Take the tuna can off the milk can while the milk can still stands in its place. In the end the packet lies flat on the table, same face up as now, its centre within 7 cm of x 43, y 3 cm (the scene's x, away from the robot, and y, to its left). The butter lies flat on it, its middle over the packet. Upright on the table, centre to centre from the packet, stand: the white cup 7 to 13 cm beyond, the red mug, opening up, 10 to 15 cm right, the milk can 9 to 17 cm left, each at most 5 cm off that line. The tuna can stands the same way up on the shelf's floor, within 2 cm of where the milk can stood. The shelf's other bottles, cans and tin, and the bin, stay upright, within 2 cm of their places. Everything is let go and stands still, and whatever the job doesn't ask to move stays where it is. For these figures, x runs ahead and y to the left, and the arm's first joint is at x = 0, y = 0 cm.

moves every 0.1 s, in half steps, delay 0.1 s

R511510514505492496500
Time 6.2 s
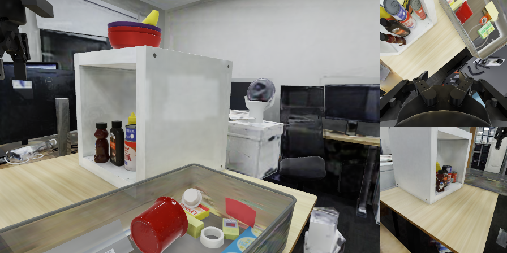C511 R407505374502600500520499402085

R522518527508486489500
R542536555516470479500
R553548570522462472500
R567562588528450466500
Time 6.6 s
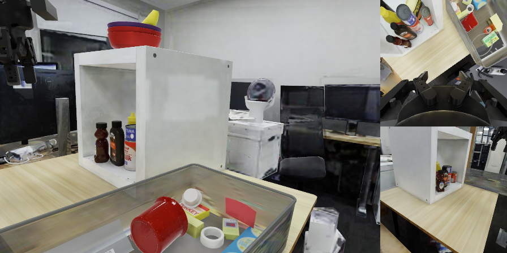C511 R412508380511599507531504405085

R571566592529448464500
R574570598531444463500
R573570596533446462500
R573570596533446462500
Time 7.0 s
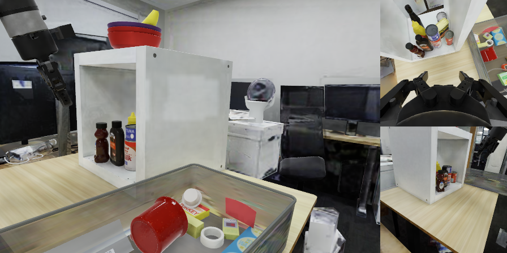C511 R425519397527591532562509422085

R573570596533446462500
R566566586527450465500
R559560576524456471500
R539546554516470479500
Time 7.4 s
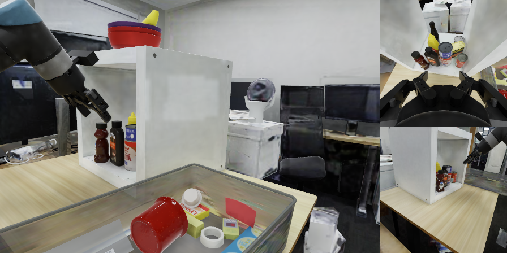C511 R438530414532574559585504448085

R530536539511478486500
R512520516505490493500
R504512505
R497504499
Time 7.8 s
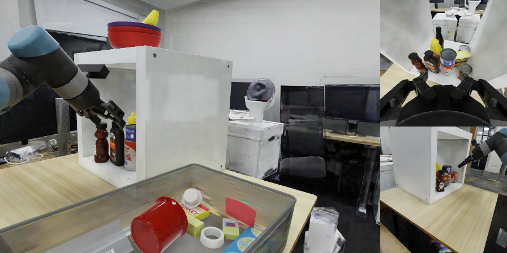C511 R443534421531567568591499459085

R496506497
R498506496
R498506496
hold
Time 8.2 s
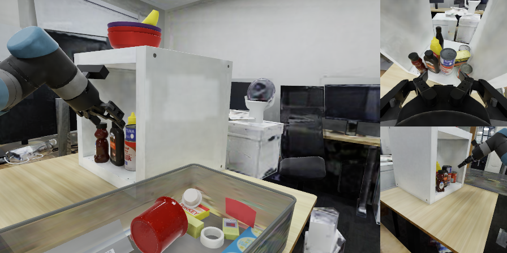C511 R443535421531567568591499459085

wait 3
R512504516496498502493
R525506530495496503493
R540510547493494503494
R544512550493492503500
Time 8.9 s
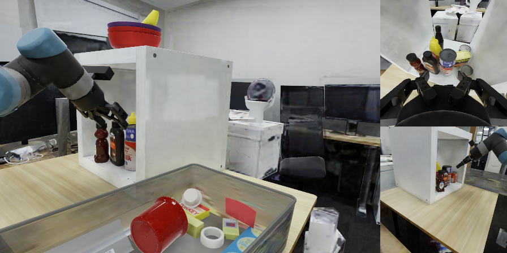C511 R446536424529569567592500460078

R547512555493492503500
R544512554495492503500
R534512548496494502500
R524514540
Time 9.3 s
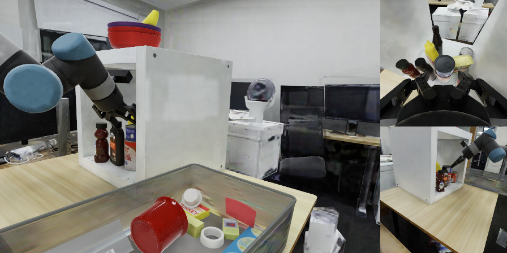C511 R454538433524572565594500465078

R514512533
R510510531
R505504520
R503502510
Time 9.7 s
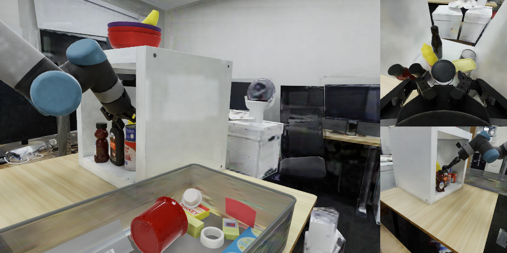C511 R456540438523572565594501466078

R502498504499500498460
R501498502499500498460
R501498502500500500460
R501498502500500500460
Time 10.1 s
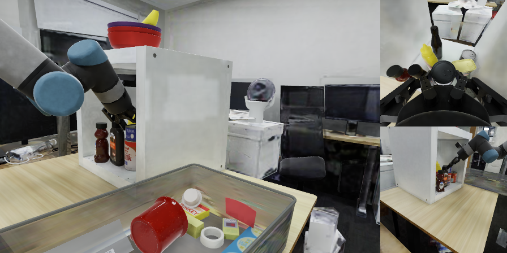C511 R457540439524572565594500466064

R501498502500500500460
R501498502500500500460
R500498500
hold
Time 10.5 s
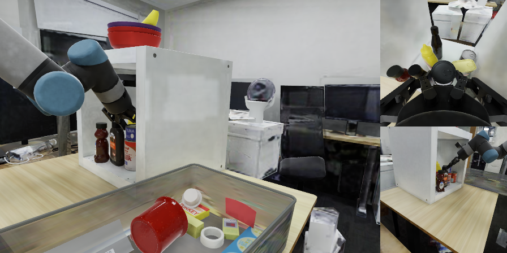C511 R457540439524572565594500466064

hold
hold
R494488483
R485476465
R463476431500504500490
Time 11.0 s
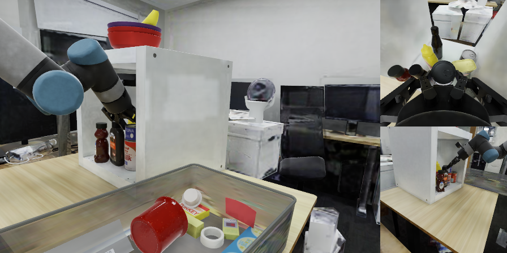C511 R456539438523572565594500466064

R447488412500506500490
R435520398500502500490
R435546398500496500490
R442584408500488500490
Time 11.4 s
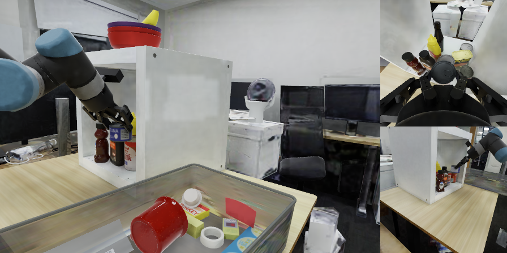C511 R447539422524572565593501464064

R450606420500486500490
R469620449501488497490
R480620467500492500490
R492604488
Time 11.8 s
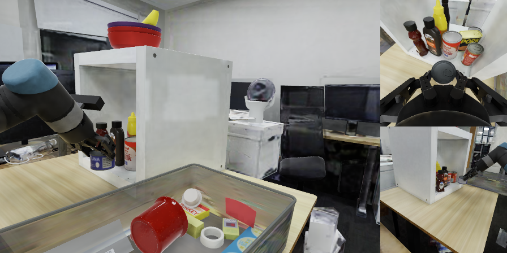C511 R439557410520572566596500471064

R495588494
R497562499
R497548499
R497524499
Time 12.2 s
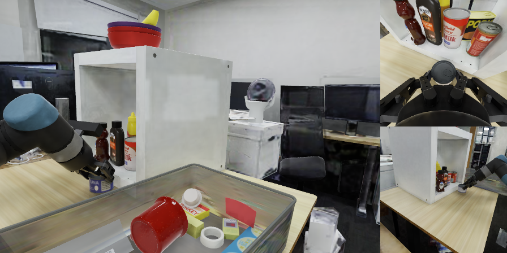C511 R439572409519572566596500472064

R497512499
R497502499
R497502499
hold
R497502499500500500521
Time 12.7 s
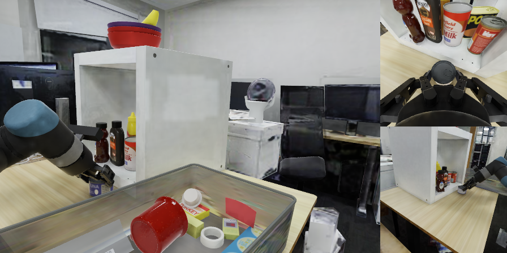C511 R438574409519572566596500472064

R499500498500500500521
R499500498500500500521
R500500500500500500513
hold
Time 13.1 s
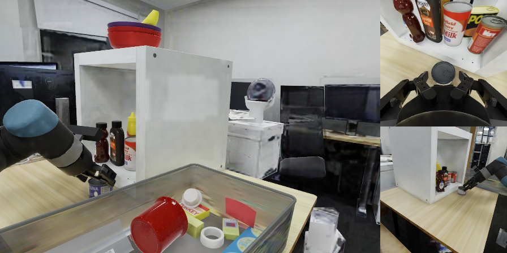C511 R438574409519572566596500472084

hold
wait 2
R498478496
R496458495
R504418503
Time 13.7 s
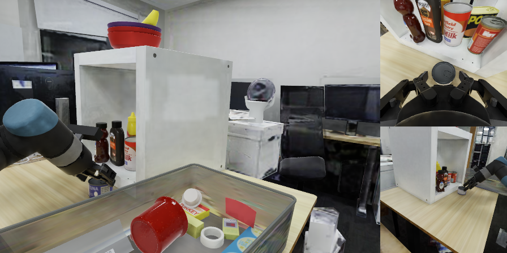C511 R438572408519572566596501472085

R511398514499498498500
R539396548485482483500
R555416573469464468500
R563442585460456459500
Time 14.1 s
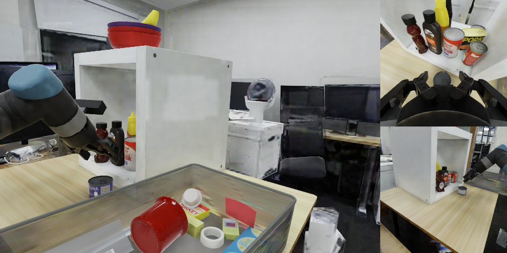C511 R443555415519576562598491482085

R556456575461458461500
R539474554471468472500
R529482542477476480500
R512492521489488492500
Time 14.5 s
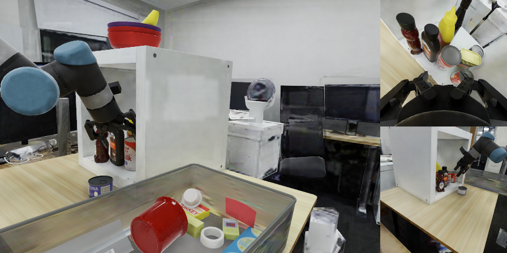C511 R451549425522583551596471505085

R505496511496496495500
hold
hold
hold
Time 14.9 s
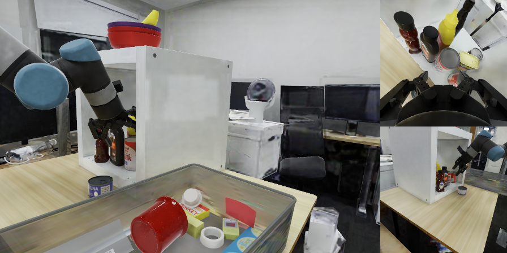C511 R452548427523584549595469509085

hold
R513508514500488500500
R526516525501478497500
R539526539502470495500
R540528541502470495500
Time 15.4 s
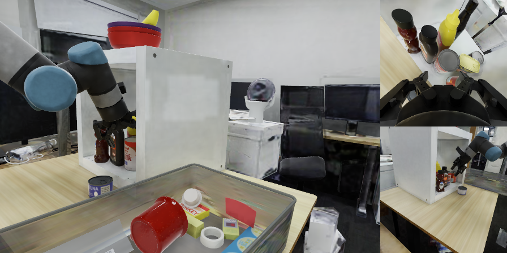C511 R454550430519584551593468517085

R528524540500478496500
R513518536499486498500
R500514531
R496512529
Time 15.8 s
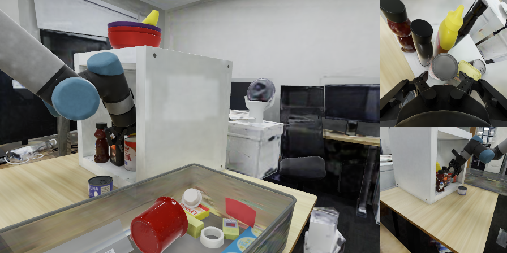C511 R458554436514583553590466529085

R497508517
R500502509
R503498501502500499460
R503498501502500499460
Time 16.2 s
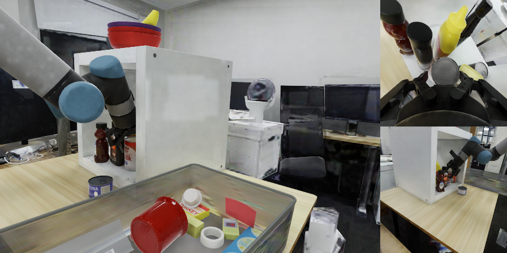C511 R458555439514583553589466529083

R502498499500500500460
R502500499500500500460
R500500500500500500460
R500500500500500500460
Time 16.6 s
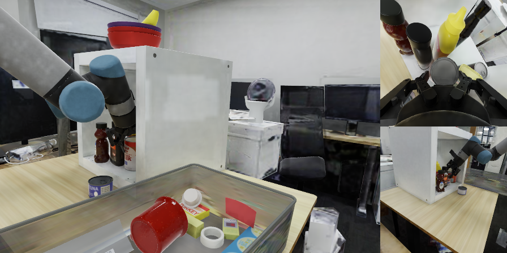C511 R458555439514583554589466529078

hold
hold
hold
hold
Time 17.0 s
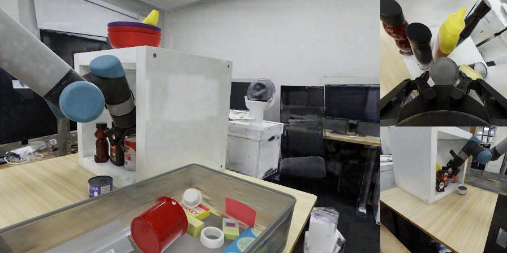C511 R458555439514583554589466529078

R498494481500502500490
R495486462500504500490
R481478432500518500490
R471476416502528499490
R433472408502540499490
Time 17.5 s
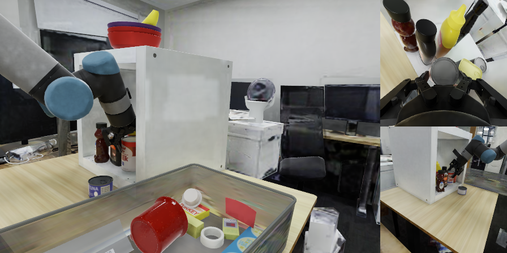C511 R456553432517583552591466524078

R407470414502542499490
R371476444500538500490
R360486472501530497490
R349498504501522497490
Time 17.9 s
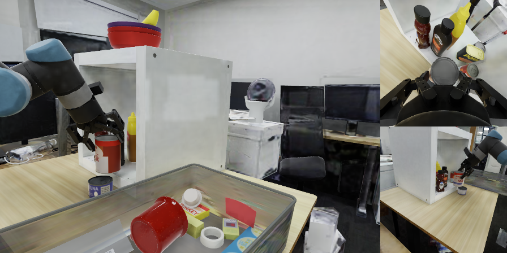C511 R435550418530584546594467499078

R349502515502520499490
R348506526502518499490
R350506525502518499490
R358518524502516499490
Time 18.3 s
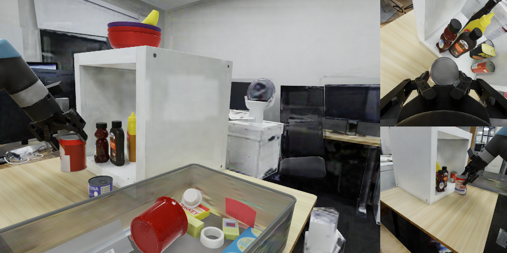C511 R411551420535583543593466489078

R368528521500514500490
R420550514500508500490
R463562507
R498558501
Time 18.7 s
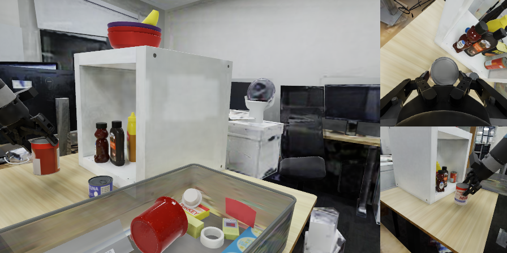C511 R392557424538583539592466482078

R498542501
R500520500
R500508500
hold
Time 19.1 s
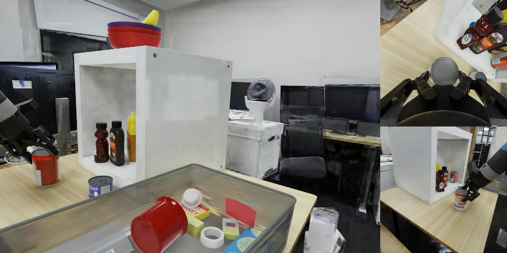C511 R392564424538583539592466482078

hold
R498498501502500499514
R498498501502500499507
R498498501502500499507
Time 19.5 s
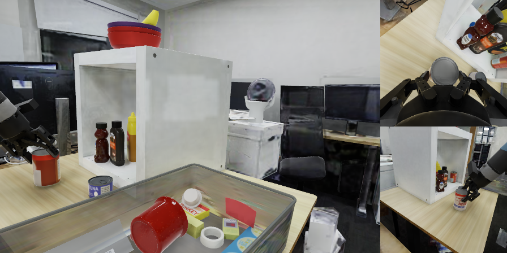C511 R391564424539583540592466482080

hold
hold
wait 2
R497482490
R496464482
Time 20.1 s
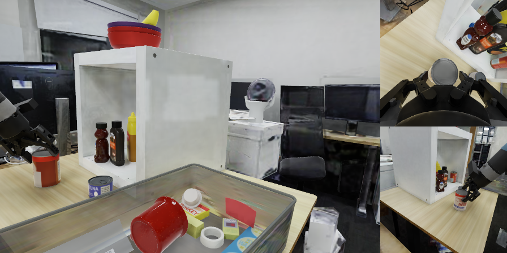C511 R391564424539583540592466482085

R501436464
R505422455
R550436447
R589460446
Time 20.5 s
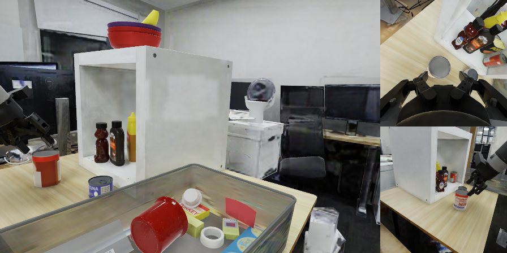C511 R392553418539583540592466482085

R627496450495500503500
R630510457491502504500
R634534469484502508500
R632544474480502510500
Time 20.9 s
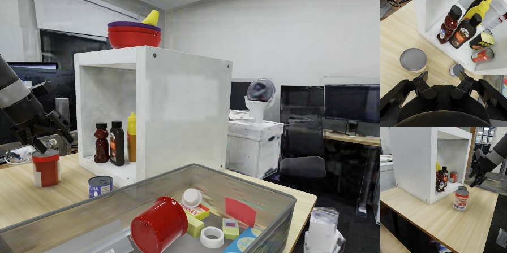C511 R412552409537585537593467483085

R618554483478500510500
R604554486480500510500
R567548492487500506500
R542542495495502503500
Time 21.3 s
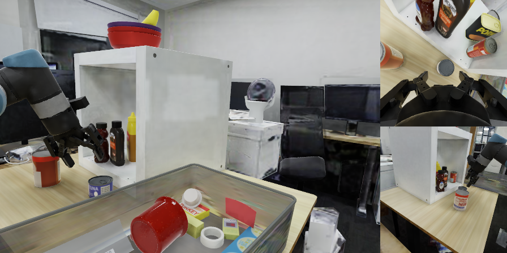C511 R432561406532591526595470486085

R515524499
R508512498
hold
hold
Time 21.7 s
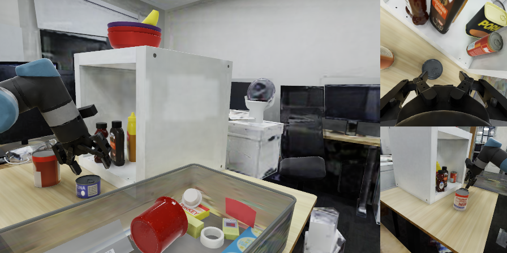C511 R436565406532591525595471486085

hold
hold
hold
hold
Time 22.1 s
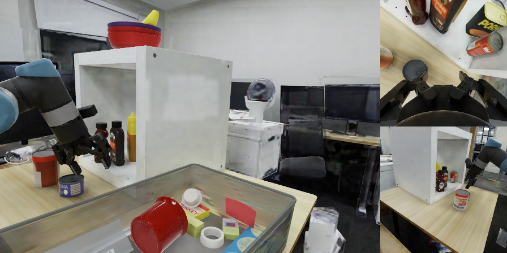C511 R436565406532591525595471486085

hold
R477498507
R452496512
R433516517
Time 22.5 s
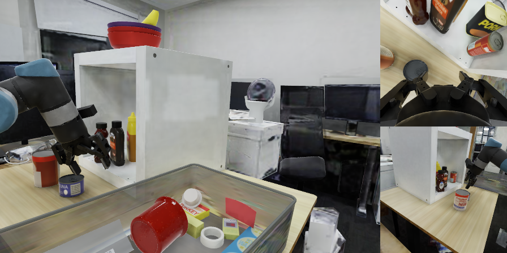C511 R434565406532591525595471486085

R432536515
R457554512
R481554507
R500548504
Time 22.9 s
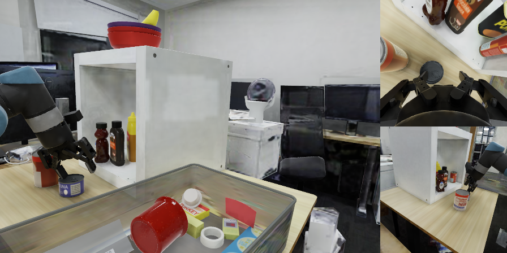C511 R424571409532591525594470486085

R499540503
R499524503
R500500500
R500500500500500500500
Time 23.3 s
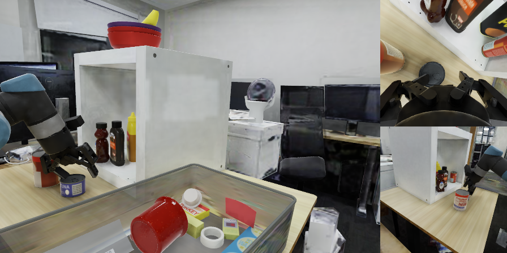C511 R425574410533591526594469486085

hold
R501492502
hold
hold
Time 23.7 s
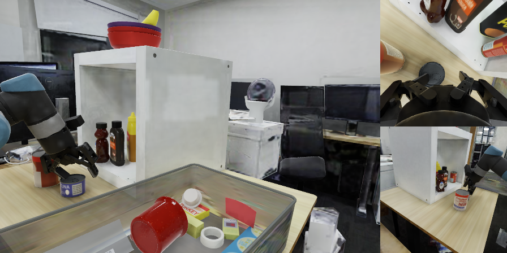C511 R426574410534590526594469485085

R500484500
R500466500
R482458500
R464464499498498501500
R453480500497498504500
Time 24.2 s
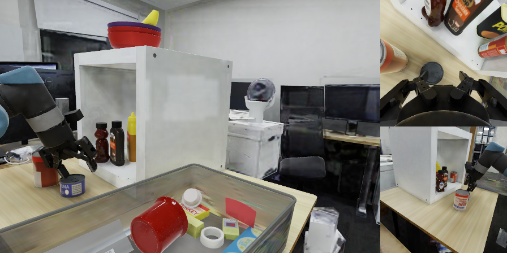C511 R424569409533591526594470486085

R458490500
R477498502
R489498501
hold
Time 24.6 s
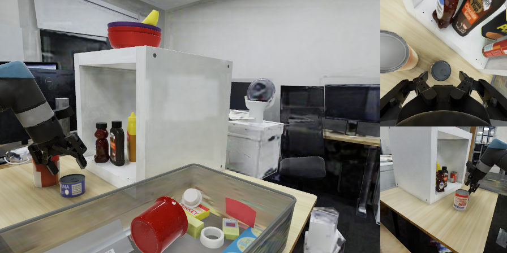C511 R417567409531592525595471487085

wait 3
R501516502
R499534503
R500546504
R502542504
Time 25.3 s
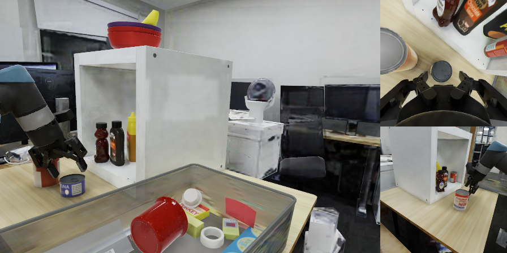C511 R418571409532591525595471487085

R504536503
R501532502
R500520500
R500510500
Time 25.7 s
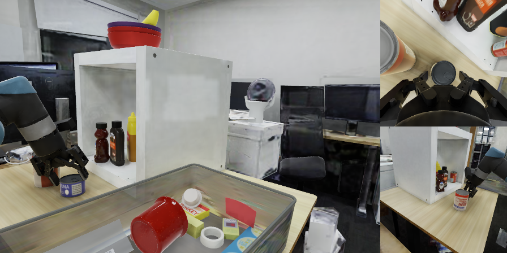C511 R418577410532591525595471487085

R499500498498500501460
R496496497500500500460
R496494497500500500460
R499494498500500500460
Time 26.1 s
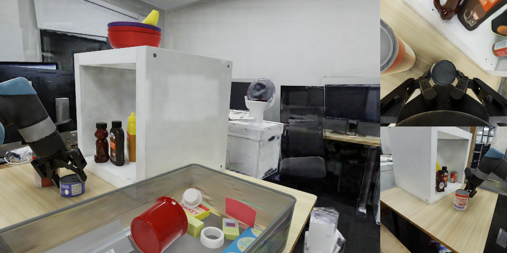C511 R418577410532592525595471487069

R500500500500500500460
R501498502500500500460
hold
hold
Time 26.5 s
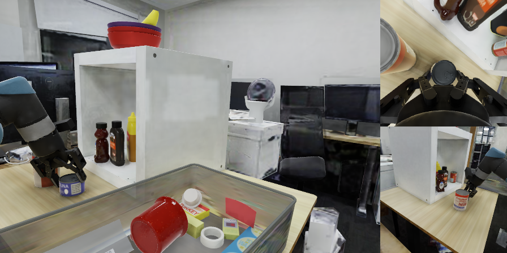C511 R418576410532592525595471487069

hold
hold
R499478498
R498458496
R509426496
